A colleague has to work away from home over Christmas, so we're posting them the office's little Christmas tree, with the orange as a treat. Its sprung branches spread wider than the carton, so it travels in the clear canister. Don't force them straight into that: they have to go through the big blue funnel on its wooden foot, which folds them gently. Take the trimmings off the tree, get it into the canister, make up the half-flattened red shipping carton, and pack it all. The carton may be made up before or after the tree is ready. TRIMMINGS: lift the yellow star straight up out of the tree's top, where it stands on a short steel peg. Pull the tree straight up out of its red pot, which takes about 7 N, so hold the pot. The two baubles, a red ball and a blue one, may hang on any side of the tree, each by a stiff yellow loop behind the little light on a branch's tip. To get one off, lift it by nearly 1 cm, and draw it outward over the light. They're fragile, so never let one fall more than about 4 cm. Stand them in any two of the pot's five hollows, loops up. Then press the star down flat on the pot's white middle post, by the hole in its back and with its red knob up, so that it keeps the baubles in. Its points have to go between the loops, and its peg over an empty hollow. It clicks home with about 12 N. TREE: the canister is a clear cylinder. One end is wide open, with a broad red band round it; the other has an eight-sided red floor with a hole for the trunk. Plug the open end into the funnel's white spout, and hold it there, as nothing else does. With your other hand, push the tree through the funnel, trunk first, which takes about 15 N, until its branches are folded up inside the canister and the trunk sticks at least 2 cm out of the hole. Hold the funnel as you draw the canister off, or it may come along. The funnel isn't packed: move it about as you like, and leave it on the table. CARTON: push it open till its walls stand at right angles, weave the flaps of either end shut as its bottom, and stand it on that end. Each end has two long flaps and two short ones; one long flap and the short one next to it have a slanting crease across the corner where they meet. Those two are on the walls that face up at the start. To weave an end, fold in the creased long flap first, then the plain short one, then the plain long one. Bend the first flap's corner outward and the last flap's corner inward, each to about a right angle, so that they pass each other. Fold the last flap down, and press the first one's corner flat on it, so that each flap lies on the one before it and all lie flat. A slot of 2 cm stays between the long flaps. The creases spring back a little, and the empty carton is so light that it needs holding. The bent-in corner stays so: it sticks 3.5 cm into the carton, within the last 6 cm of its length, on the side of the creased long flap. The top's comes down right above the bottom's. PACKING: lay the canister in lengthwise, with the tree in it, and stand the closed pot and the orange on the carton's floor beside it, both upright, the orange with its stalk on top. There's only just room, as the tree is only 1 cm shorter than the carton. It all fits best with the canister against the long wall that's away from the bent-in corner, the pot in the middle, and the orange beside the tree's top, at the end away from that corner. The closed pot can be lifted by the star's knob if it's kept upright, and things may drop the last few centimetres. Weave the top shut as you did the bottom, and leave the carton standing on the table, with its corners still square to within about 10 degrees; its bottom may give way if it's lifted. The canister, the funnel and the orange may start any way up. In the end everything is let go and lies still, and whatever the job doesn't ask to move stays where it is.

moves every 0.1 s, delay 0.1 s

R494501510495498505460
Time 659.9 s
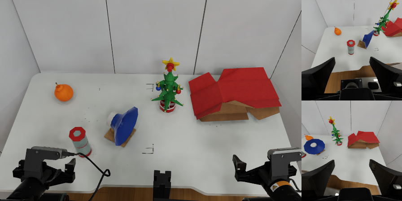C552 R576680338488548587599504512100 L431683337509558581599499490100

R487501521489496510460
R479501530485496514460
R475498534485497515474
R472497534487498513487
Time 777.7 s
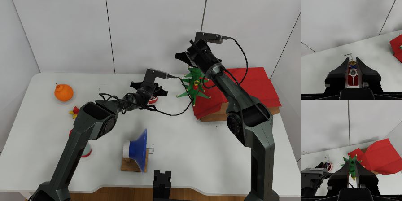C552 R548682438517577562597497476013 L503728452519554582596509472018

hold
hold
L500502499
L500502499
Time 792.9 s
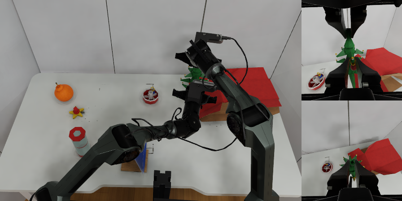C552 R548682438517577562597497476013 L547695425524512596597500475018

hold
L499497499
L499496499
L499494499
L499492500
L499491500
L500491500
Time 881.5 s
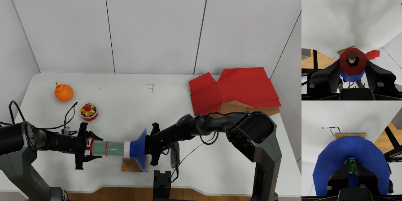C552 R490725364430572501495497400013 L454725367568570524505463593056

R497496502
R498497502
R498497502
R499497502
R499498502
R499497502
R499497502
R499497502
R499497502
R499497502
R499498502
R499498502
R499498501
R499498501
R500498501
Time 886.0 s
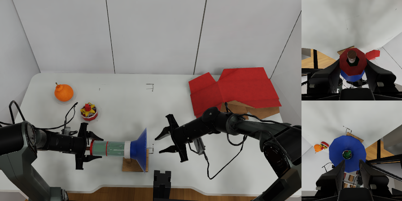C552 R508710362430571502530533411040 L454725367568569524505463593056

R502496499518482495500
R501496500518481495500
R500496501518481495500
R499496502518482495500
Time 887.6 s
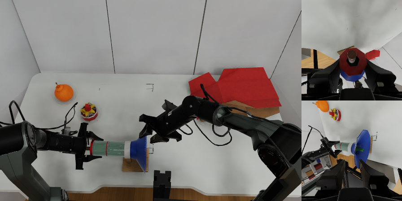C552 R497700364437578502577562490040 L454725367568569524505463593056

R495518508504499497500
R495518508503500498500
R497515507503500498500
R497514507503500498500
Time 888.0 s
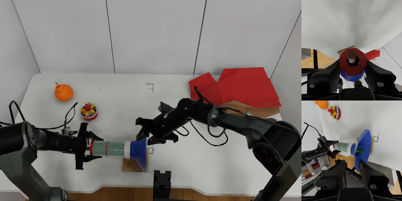C552 R494703364439579501579561494040 L454725367568569524505463593056

R497514506
R496515506
R496515507
R497513506
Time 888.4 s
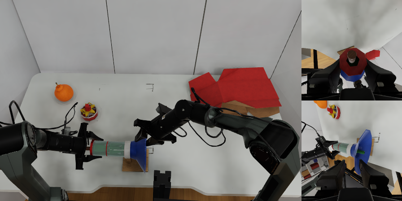C552 R493705364439579501579561495040 L454725367568569524505463593056

R499511506
R500509506
R501508506
R501508506
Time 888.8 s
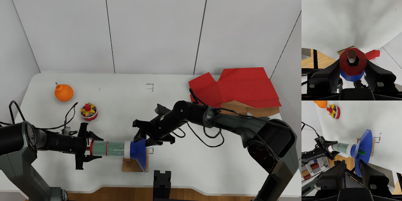C552 R492706364439579501579561495040 L454725367568569524505463593056

R501508506
R501508506
R501509506
R501509506
R502507504
R502506503
R502506503
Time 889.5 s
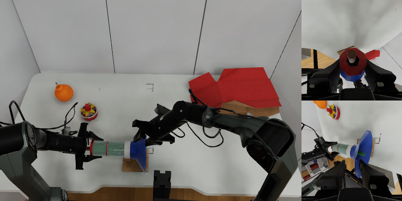C552 R492707365439579502579561495040 L454725367568569524505463593056

R502506503
R502506503
R502506503
R502505502
R502505501
R502504500
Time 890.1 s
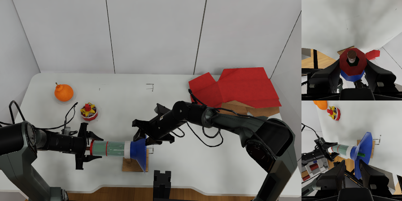C552 R491707365439579503579561496040 L454725367568569524505463593056

R502504499
R502503499
R502503499
R502503499
R502503499
R502503499
R502503499
R502503500
R502502500
R502502500
R502502500
R502502500
R502502500
R502502500
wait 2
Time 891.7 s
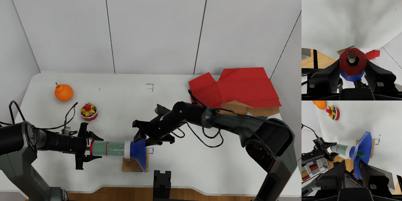C552 R492708365440580503579561495040 L454725367568569524505463593056

R500500500500500500460
R500500500500500500460
R500500500500500500476
R500500501500500500495
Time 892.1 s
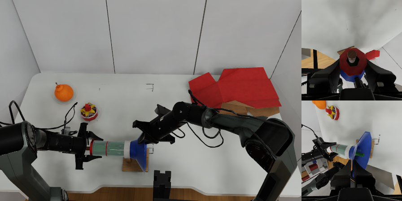C552 R492709365440580503580560495004 L454725367568569524504463593056

R498498501
R498498501
R498498501
R498498501
R498498501
R498498501
R498499501
R498499501
R498499501
R498499501
R498499501
R499499501
R499499501
R499499501
R499499501
R499498501
R499499501 L495500500
L490500501
L485500501
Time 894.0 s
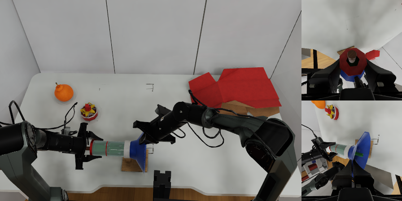C552 R492709365440580503580560496002 L454725367568569524504463593056

L483500501
L476500501
L470500501
L465499502
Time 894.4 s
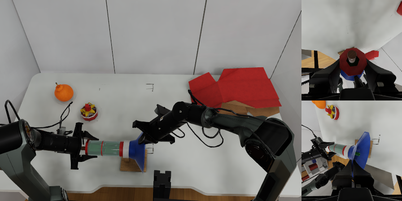C552 R492709365440580503580560496002 L448725367568569524504464593056

L465498502
L477497502
L480497501
L481497501
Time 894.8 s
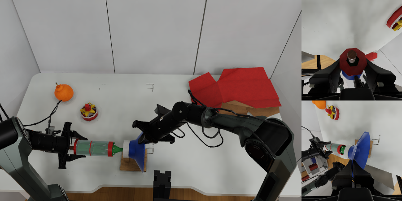C552 R492709365440580503580560496002 L439725368567570524505463593056

L481497501
L484497501
L487497501
L488497501
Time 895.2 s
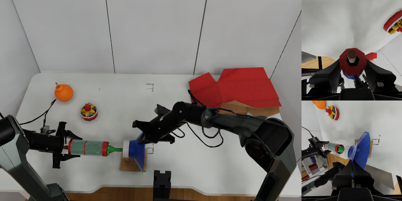C552 R492709365440580503580560496002 L434725368567570524506463593056

L489497501500499499490
L489497501
L489497500
L488497500
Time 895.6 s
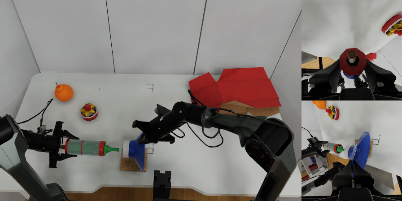C552 R492709365440580503580560496002 L431725368567570524506463593056

L491498500
L495498500
L497498500
L497497501
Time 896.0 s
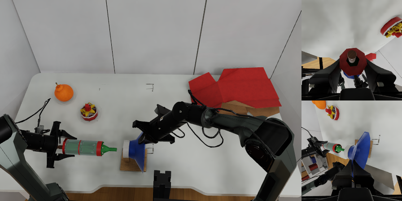C552 R492709365440580503580560496002 L429725368567570524506463593056

L498497500
L498497500
L498498500
L498498500
L497498500
L497498500
L498498500
L498497500
L498497500
L497498500
R500491500 L488500501498491498490
R500483499 L478502501496484497490
R505479499500501500500 L471504501494478496490
R508476501502502501500 L468505502494474496490
R521482501502506501500 L471506502494475497490
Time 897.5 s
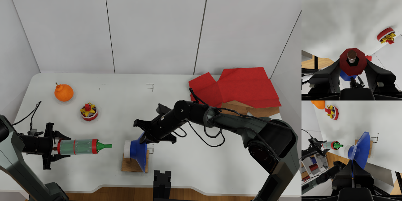C552 R493705364441580502580559493002 L423726368564570530492466594056

R533490500502509501500 L474506501495478497490
R540497499501511500500 L478505500495480496490
R542500501501512500500 L479505499495481496490
R542499504502513501500 L479505499495480496490
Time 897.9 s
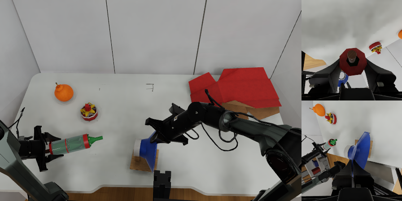C552 R502702363441580507579560487002 L415727369558571539474470592056

R541498505502514501500 L478505499496480496490
R541498505502514501500 L477505499496480496490
R541497505502515501500 L477505499496480496490
R541498506502514500500 L477505499496481497490
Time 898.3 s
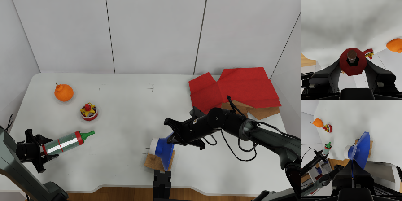C552 R517702362442580516577560476002 L409729369552571547457475587056

R542498506502515500500 L477505498496481497490
R543498506502515500500 L477505497496480496490
R543499505501514500500 L477505497496480496490
R543500504500514499500 L476505497496480496490
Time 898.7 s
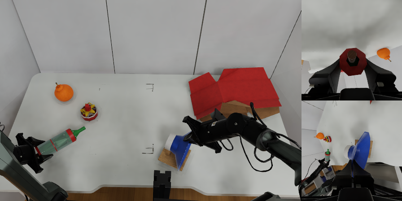C552 R531701364446580527571561463002 L402730369544572553442479578056

R543500503500514499500 L476505497496480496490
R542500503501514499500 L476505497497481496490
R543500502501514499500 L479507497497483497490
R543500502501514499500 L482508497498486498490
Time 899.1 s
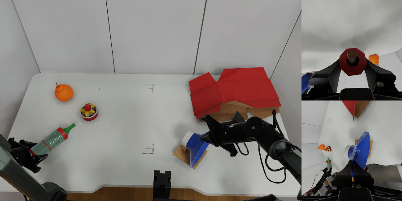C552 R548701365453580538561560449002 L395732368536574558426484566056

R539499501501513500500 L485509498498488498490
R539499500501514500500 L490509498499491498490
R540499500500515500500 L493508498499494498490
R535499500500514500500 L495507498500496499490
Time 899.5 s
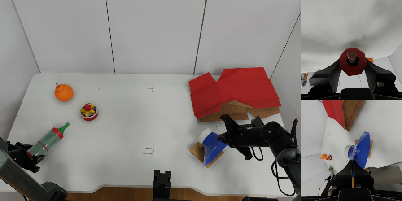C552 R561701365460580545553560440002 L391734368531574559420486559056

R536499498501515500500 L496507497500497499490
R538499496501516500500 L496508498500497500490
R533499496501513501500 L497507498500497500490
R533499495501514501500 L497507498500497500490
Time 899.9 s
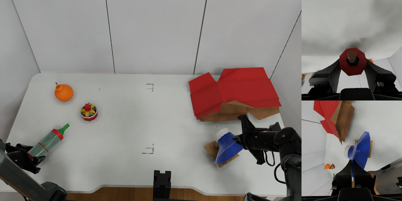C552 R576702364471580553538560430002 L391737368531574559420487558056

R535498493501515500500 L497508498500497499490
R530498494500513500500 L497507497
R531498491500514500500 L497504497
R534499489501515500500 L497502498
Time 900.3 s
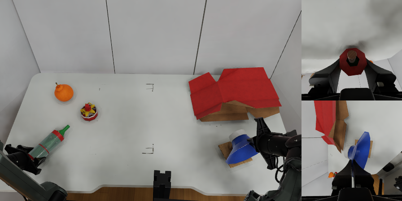C552 R588701362481580557524560424002 L391739368531574559419487558056

R529499490501513500500 L497501498
R529499489501513500500 L497501498
R532498486501515501500 L498500498
R527498487501513500500 L498500498
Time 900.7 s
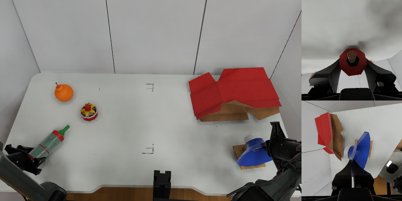C552 R599701357493580560509560421002 L391740368530574559419487557056

R528498485501513500500 L498500498
R531499483501515500500 L498500498
R526499486501513501500 L498500498
R528499484501514501500 L499500498
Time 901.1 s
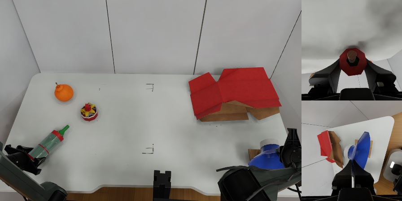C552 R609701351505580560495560420002 L391740368530574560419487557056

R528498483501514501500 L499500498
R526498485501513500500
R523499488501511500500
R521500490501509500500
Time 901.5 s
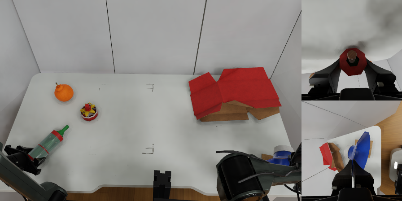C552 R617702345515580558481560422002 L391740367530574560418487556056

R518500493501506499500
R512502497501503499500
R509505500
R506508501
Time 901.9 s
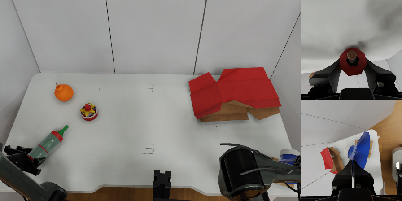C552 R621702343519580557476560424002 L390740367530574560418488556056

R504510501
R504509501
R504509501
R504509501
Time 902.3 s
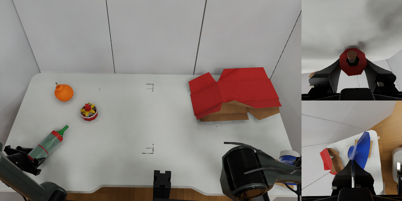C552 R621705342519580557476560424002 L390740367530574560418488556056

R503508501
R503505501
R503503502
R503502502
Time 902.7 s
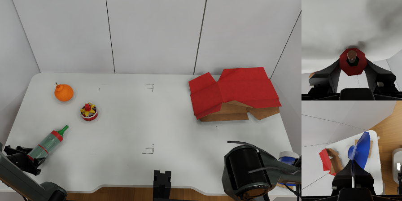C552 R621707342519580557476560424002 L390740367530574560418488556056

R502501501
R502501501
R502501502
R501501502
R501501502
R502501501
R502501501
R502501502
R501501502
R502501502
R502501501
R502501501
R502501502501499500540 L500500500500500500523
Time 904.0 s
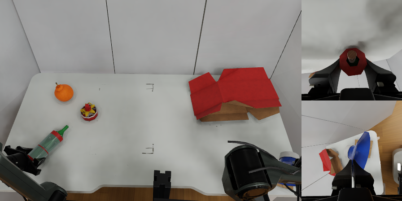C552 R622707342520580557475561424002 L390740367530574560418488556056

R501501502501499500540 L500500500500500500523
R501501501501499501537 L500500500500500500519
R501502501500499501518 L499501499
R501502501500499501506 L498502499
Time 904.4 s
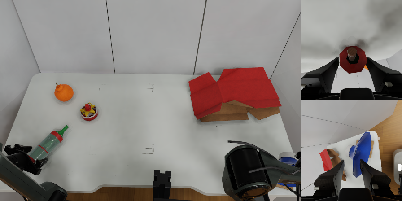C552 R622707343520579558476561425047 L391739368530573561418488556077

R501502501 L499502499
R501502500 L499502499
R501502500 L499502499
R500502501 L499502499
R501502501 L499502498
R501491498 L494492490
R500480496 L491482482
R501470497500499499485 L490473476499501501500
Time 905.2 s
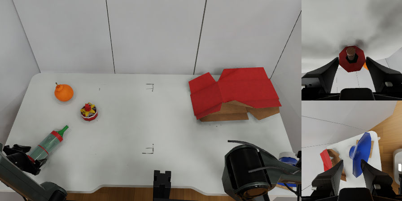C552 R622706342520579558475561425050 L390738366529574561417487555077

R501465499499499496485 L491468475499503502500
R505463511501499489493 L501468484501508507500
R509462522503499484500 L511469492502513511500
R508466532506498483500 L517475498503515513500
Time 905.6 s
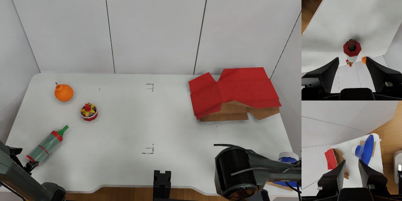C552 R623695344525577559480564425036 L387727360527574561420482557077

R510469535508499484500 L521482501502516512500
R510473533509500486500 L520487501502514510500
R507478536511501490500 L519488502502514510500
R505483540512501493500 L518488502502514510500
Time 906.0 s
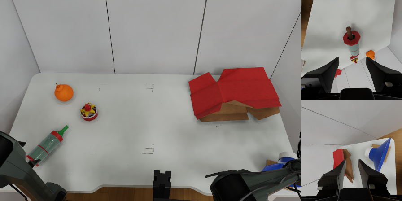C552 R624686355534567566492572431036 L393720360526576560433470567077

R503487540512501495500 L517489502502514510500
R501498539510501498500 L517489502502514510500
R498509540508502500500 L517488502502514511500
R498514539507502502500 L517489501501513510500
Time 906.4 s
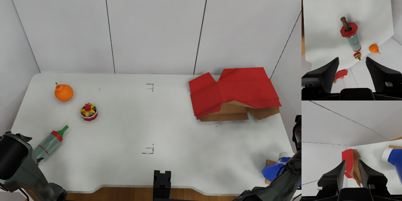C552 R623681367538556574498580440036 L397716362526576559445461574077

R497519537505503502500 L516489501501514510500
R496523535503503501500 L516489502502514510500
R494525533503504501500 L515489502502514510500
R493527531502505500500 L514489502502513510500
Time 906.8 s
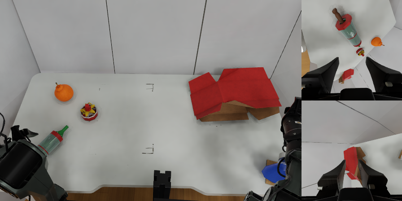C552 R621687380537552577494584446036 L402712363525577558460454579077

R493530530501506499500 L513489502502513510500
R494530527500506499500 L511489502502512510500
R494531526500506497500 L506493501501508507500
R493533526501507496500 L502497500500505504500
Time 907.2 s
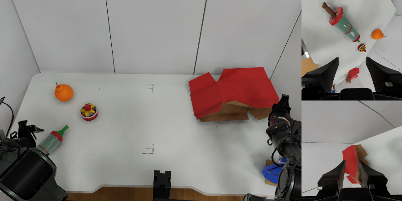C552 R617698391541551575490585447036 L407708364525578557477447582077

R494530523501506496500 L499499500500503502500
R495528523502507494500 L498499500
R496526522502507493500 L498499500
R497520521503507494500 L497499500
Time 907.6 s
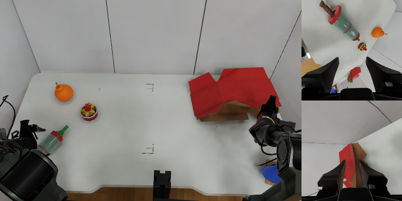C552 R615707397547550572490585448036 L408707364526578557480447582077

R499515519504506494500 L497499500
R500513517504506494500 L497499500
R500511515504505495500 L496499500
R500509513504504495500 L496499500
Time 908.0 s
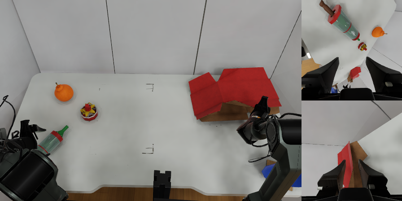C552 R614715403556545570491587451036 L408707364526578557480447582077

R500505509503502497500 L496500500
R500505508502502497500 L496499500
R500505508502502497500 L496499500
R500506509502502496500 L497500501
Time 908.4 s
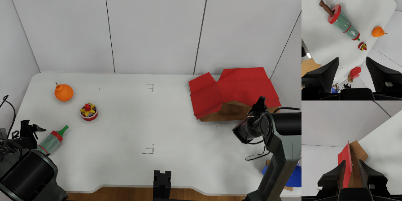C552 R614717405559542569491588454036 L408707364526578557481446582077

R500506509502502496500 L497500501
R500506509502502496500 L496499500
R500505507502502497500 L496499500
R500503505 L496500500
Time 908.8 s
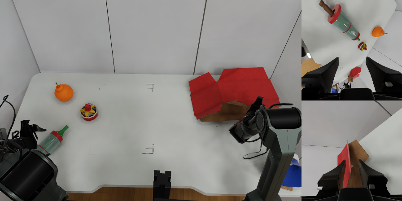C552 R614719407562539568493589456036 L408707364526578557481446582077

R500501504 L496499500
R500501503 L496499500
R500501503 L496499501
R500501503 L496499501
R500501503 L496500500
R500501503 L496499500
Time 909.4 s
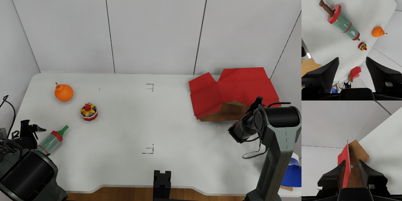C552 R614719407563538568492590457036 L408707364526578557481446582077

R499500503 L496499500
R499500502 L496500500
R499500502 L496500500
R500500502 L496499500
L496499501
R500500502 L496500501
L496500500
L496499500
L496499500
L496500500
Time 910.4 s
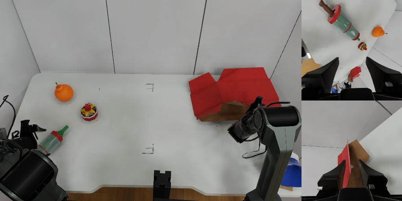C552 R614719408563537568493590457036 L408707364526578557481446582077

L496500500
L496499501
L496499501
L496500500
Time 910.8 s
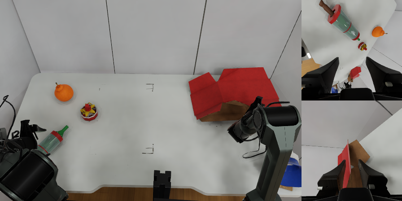C552 R614719408563537568494590457036 L408707364526578557481446582077

L496500500
L496499500
L496499500
L496500500
R504501505501500498500 L496499500
R509501510502500496500 L496499501
R511501513503500495500 L496500501
R512500512504500496500 L496499500
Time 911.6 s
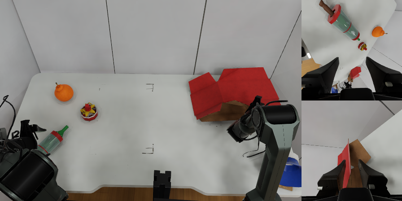C552 R615720410564535569496590457036 L408707364526578557481446582077

R511500510504500497500 L496499500
R508499506503500499500 L496500500
R507500505502500499500 L496500500
R507500506502500499500 L496499500
